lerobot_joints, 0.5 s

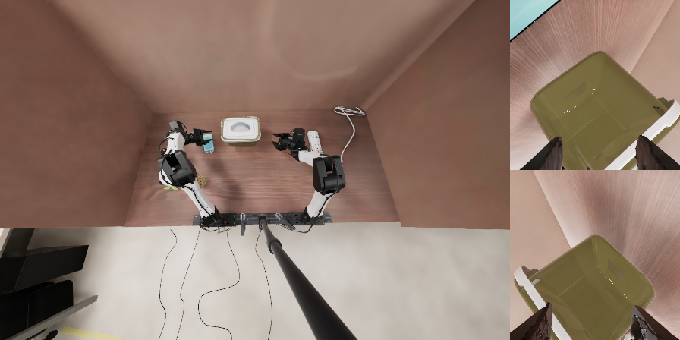R joints 8 116 62 21 -36 103, 490 -84 88, 59 66 -46, -68 10 -73, 44. L joints 22 135 106 -47 59 -57, 507 315 96, 45 -73 -51, 77 3 64, 45. Camera 26 45 891, 30 -1 -95, -1 -100 0
{"right_j1.pos": 8.2, "right_j2.pos": 116.4, "right_j3.pos": 62.1, "right_j4.pos": 20.8, "right_j5.pos": -35.7, "right_j6.pos": 102.8, "right_grip.pos": 45, "left_j1.pos": 22.4, "left_j2.pos": 134.9, "left_j3.pos": 105.6, "left_j4.pos": -47.4, "left_j5.pos": 58.7, "left_j6.pos": -57.1, "left_grip.pos": 47}

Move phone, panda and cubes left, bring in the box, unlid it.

{"right_j1.pos": 8.8, "right_j2.pos": 117.3, "right_j3.pos": 63.0, "right_j4.pos": 21.1, "right_j5.pos": -36.5, "right_j6.pos": 103.2, "right_grip.pos": 45, "left_j1.pos": 21.8, "left_j2.pos": 136.1, "left_j3.pos": 106.2, "left_j4.pos": -48.1, "left_j5.pos": 59.1, "left_j6.pos": -57.4, "left_grip.pos": 45}
